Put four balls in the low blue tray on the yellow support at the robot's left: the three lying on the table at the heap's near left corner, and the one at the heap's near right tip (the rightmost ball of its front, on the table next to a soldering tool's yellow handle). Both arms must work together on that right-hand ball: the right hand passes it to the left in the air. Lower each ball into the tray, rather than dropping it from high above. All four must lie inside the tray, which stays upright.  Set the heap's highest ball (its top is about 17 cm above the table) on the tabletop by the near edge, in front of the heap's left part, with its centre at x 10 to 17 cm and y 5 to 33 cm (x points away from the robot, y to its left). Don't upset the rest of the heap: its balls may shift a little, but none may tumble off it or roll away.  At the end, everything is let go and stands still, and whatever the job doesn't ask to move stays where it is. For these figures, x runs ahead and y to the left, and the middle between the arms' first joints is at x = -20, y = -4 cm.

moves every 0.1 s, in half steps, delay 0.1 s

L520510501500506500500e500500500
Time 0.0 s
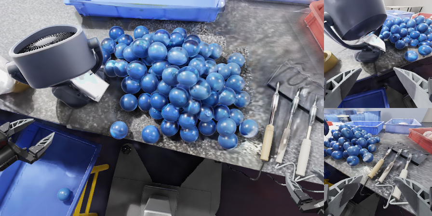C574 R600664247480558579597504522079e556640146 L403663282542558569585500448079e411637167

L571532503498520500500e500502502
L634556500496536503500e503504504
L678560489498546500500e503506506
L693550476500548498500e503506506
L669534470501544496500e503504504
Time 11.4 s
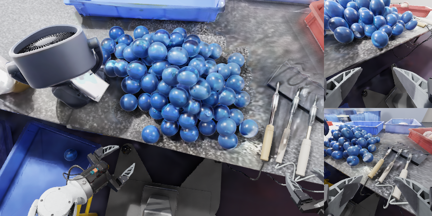C574 R600664247480558579597504522079e556640146 L467687263560560553568497426078e426627151

L563438565515526492500
L538464537507514495500
L512488514
hold
hold
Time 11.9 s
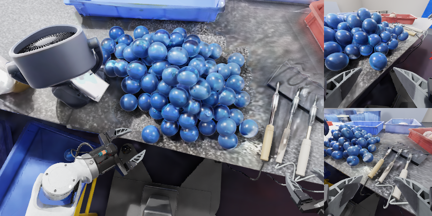C574 R600664247480558579597504522079e556640146 L477678273570553548557500418078e420638164

hold
L511506504
L520512509
L522514513
L522514513
L522514513
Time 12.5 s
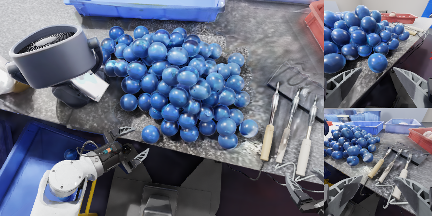C574 R600664247480558579597504522079e556640146 L480680275570553548556500417078e421641166

L522516513
L520516513
L520514513
L521514515
L523514515
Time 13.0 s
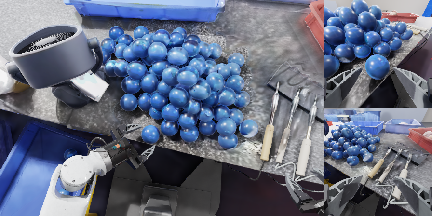C574 R600664247480558579597504522079e556640146 L485684278570553548556500417078e422644170

L522514513
L520514513
L511510508500500500474
L505504503502500500474
L502500502502500500485
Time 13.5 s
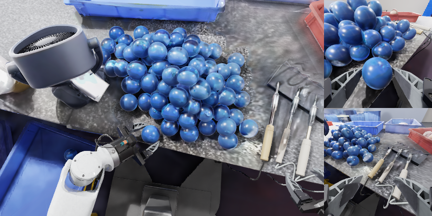C574 R600664247480558579597504522079e556640146 L489687281570553548556500417066e424647173

L500500500500500500488
L500500500500500500488
L500500500500500500488
L482474487501500496490
L461448472505500493490
L437434459507500493490
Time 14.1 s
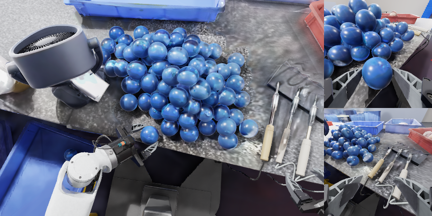C574 R600664247480558579597504522079e556640146 L487684279571551548556499417064e424644170

L426434451507500491490
L417438446509498493490
L413442445509498493490
L414442442507498493490
L413444445507498493490
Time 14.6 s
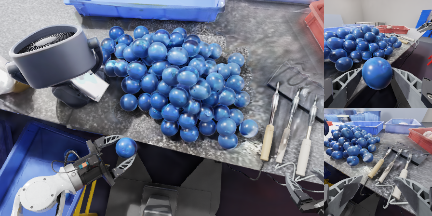C574 R600664247480558579597504522079e556640146 L469667266576540551556499417064e421629155

L415444444507500493490
L413446447505498495490
L415448446505498495490
L417448446505498495490
L449472469
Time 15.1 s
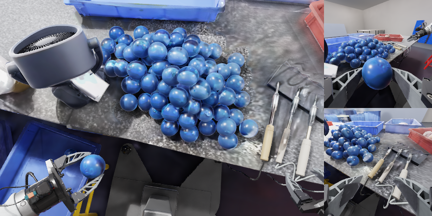C574 R600664247480558579597504522079e556640146 L449651252580529553556500417064e424615145

L480496491
hold
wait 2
L493500505502498498490e500504502
L476508518501490496490e499512504
L453520540501478496490e499522508
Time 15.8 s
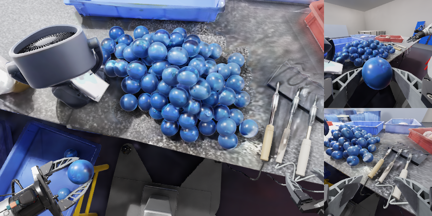C574 R600664247480558579597504522079e556640146 L443650250578528555558500418064e424613144

L432532557499466492490e500532514
L407544567498456488490e501542520
L386558572498448486490e502552526
L368576573494442485490e503558532
L353594569491436483490e502562538
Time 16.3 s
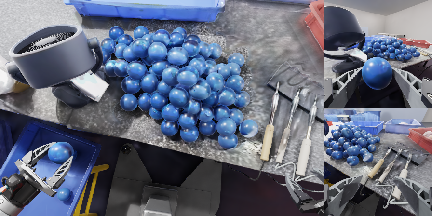C574 R600664247480558579597504522079e556640146 L420661266554524580584492446064e424622149

L343614559489432481490e501566546
L345638544484432478490e502568552
L353658529478432477490e503568560
L366674513474432476490e506566566
L388686495470436476490e507562570
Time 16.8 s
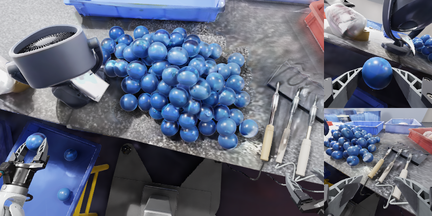C574 R600664247480558579597504522079e556640146 L380695276502534594596473507064e425638161

L416696481466440477490e505556574
L444696468462444476490e506550576
L474692460460450476490e506546578
L499678454460456478490e506540578
L520662448458462480490e508534576
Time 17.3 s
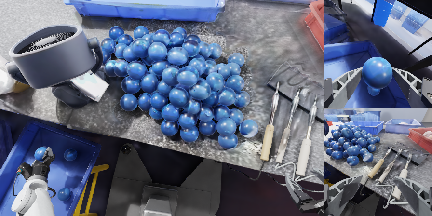C574 R600664247480558579597504522079e556640146 L362745267468566568571469564064e427651179

L536642448458468480490e507526574
L547616452461474482490e506522568
L550592456465480485490e505516560
L548572460470486488490e504512552
L541554467474490490490e502508542
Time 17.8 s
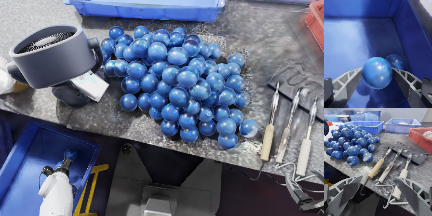C574 R600664247480558579597504522079e556640146 L372777252466589531548488587064e429656195

L531536479481492493490e501504532
L517518491489496496490e501502520
L508506499e501500508
hold
hold
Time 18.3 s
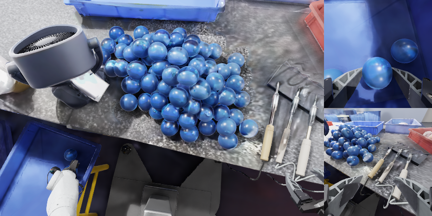C574 R600664247480558579597504522079e556640146 L377783247469593519544496590064e429658201

hold
hold
L498498502500500500515
L498498502500500500515
L498498502500500500511
hold
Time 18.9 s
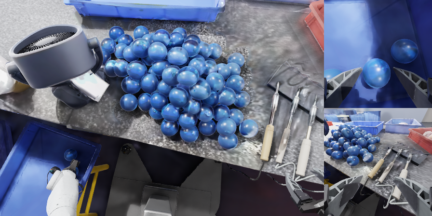C574 R600664247480558579597504522079e556640146 L377783247469593518544497590077e429658201

hold
hold
L511468494
L523436488
L532416485505512503500
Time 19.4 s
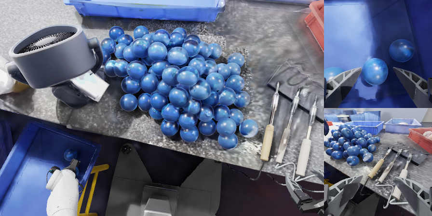C574 R600664247480558579597504522079e556640146 L379779247470594518544497590078e431657196

L535410489509524503500
L543412487509532503500
L545414491509536503500
L551416490509538503500
L551416490510538502500
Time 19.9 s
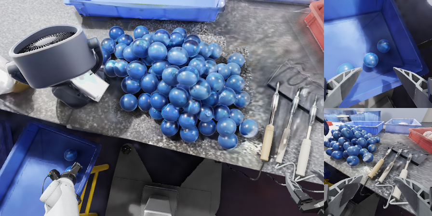C574 R600664247480558579597504522079e556640146 L389757246474591532564492577078e439648172

L553416490508538501500
L551416488508538501500
L552416494509538503500
L550418494509538503500
L553418502510538500500
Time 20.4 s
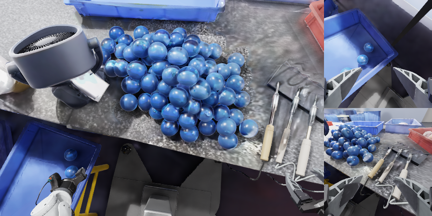C574 R600664247480558579597504522079e556640146 L402735245486587546586487550078e435633154

L551418504509536503500
L553418514509536503500
L554420522510538500500
L553424528510538502500
L552426533509538503500
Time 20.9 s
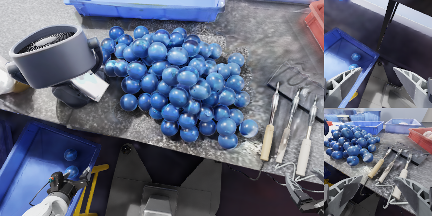C574 R600664247480558579597504522079e556640146 L415715249502583556597486518078e427619147

L555426540508538501500
L549430545509538503500
L548434551510538502500
L547436555510538502500e452512528
L544440562510536502500e449524538
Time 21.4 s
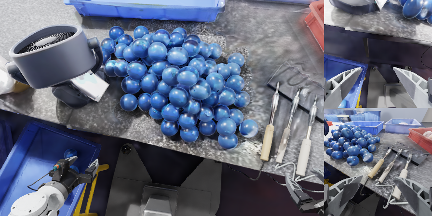C574 R600664247480558579597504522079e556640146 L428697260520578559598487483078e413615150

L543440570512536502500
L544442572512538502500
L542444574510538502500
L540446575510536502500
L538448575512536502500
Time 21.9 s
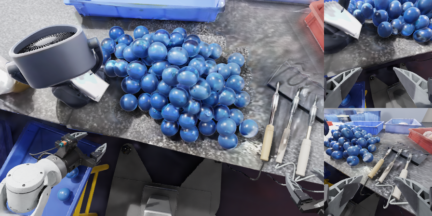C574 R600664247480558579597504522079e556640146 L440683277539574555587492451078e397621165

L538448575510536502500
L538450575510536502500
L537450571510536502500e441484618
L535454568510534500500e449470615
L518474540506518501500
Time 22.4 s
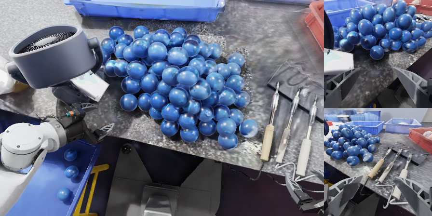C574 R600664247480558579597504522079e556640146 L451669295555569546566498425078e383623191

L502496514
L500504500
hold
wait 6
L507508505
L514516510
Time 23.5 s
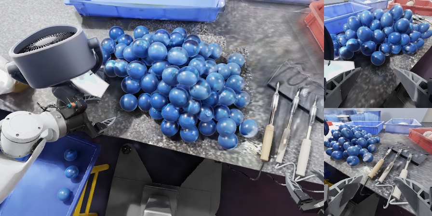C574 R600664247480558579597504522079e556640146 L452668299557569545562500422078e380621199

L516520512
L516520512
L516520512
L518520511
L516520514e500502524
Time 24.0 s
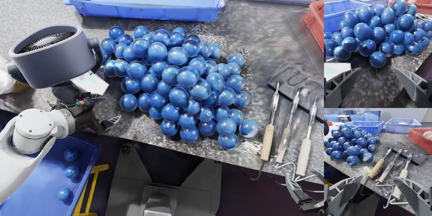C574 R600664247480558579597504522079e556640146 L456673302557569545562500422078e380623203

L516518514e500502524
L516520512
L518518511
L518518511
L518518513
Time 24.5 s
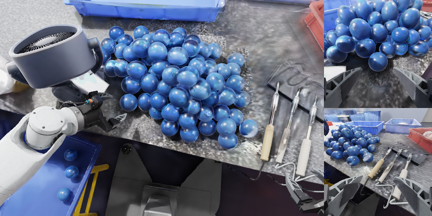C574 R600664247480558579597504522079e556640146 L459678305557569545562500422078e381625208

L516520514
L516518514
L518518513
L518518513
L518518513
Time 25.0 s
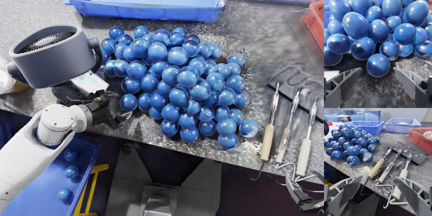C574 R600664247480558579597504522079e556640146 L463683308557569545562500422078e384629212

L519518515
L519518515
L518518513
L511510508500500500474
L505502503500500500474
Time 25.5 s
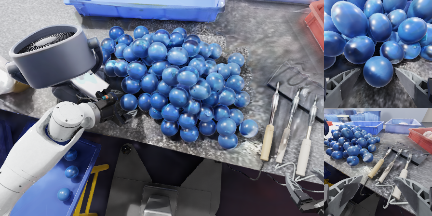C574 R600664247480558579597504522079e556640146 L467688311557569545562500422072e388633215

L500498502500500500485
L500498502500500500488
L500498502502500500488
L502498500502500500488
L483474484503500495490
L463448471505500493490
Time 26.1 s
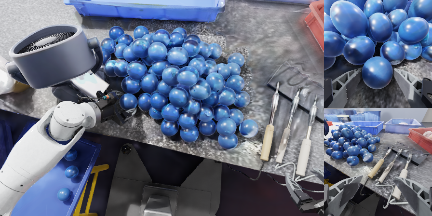C574 R600664247480558579597504522079e556640146 L467687311557569545562500422064e387632214

L439436457507500493490
L429434448509502491490
L420440441507502493490
L416442440507500493490
L416442442509498491490
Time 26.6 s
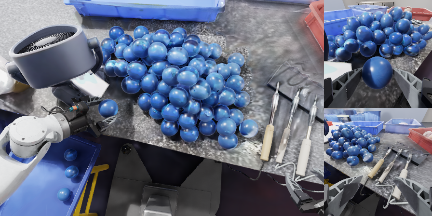C574 R600664247480558579597504522079e556640146 L452671299563560548561499421064e379618196

L415442444509498493490
L415440446509498493490
L417438448509498493490
L417438448509498491490
L413440449509498491490
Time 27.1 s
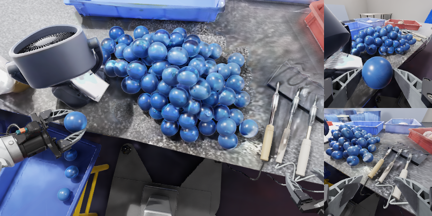C574 R600664247480558579597504522079e556640146 L432655284569550552561499421064e386613172

L413442449507496493490
L415444450507496493490
L449466471506498497490
L479492495
hold
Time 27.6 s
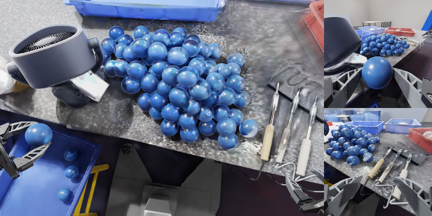C574 R600664247480558579597504522079e556640146 L415644274571543556562500422064e393610162

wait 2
L492502503500498500490e500500500
L470506513502490500490e502506502
L439514526504478501490e506514501
L406522537505466503490e509524503
L377530539504458501490e511530506
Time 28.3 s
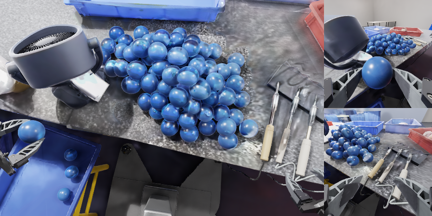C574 R600664247480558579597504522079e556640146 L406646278564543564570502429064e394612162

L348538536504448501490e511536508
L324552525502440502490e516542510
L307566509502436500490e518546513
L296582489500432498490e519550519
L294600461498426498490e523552521
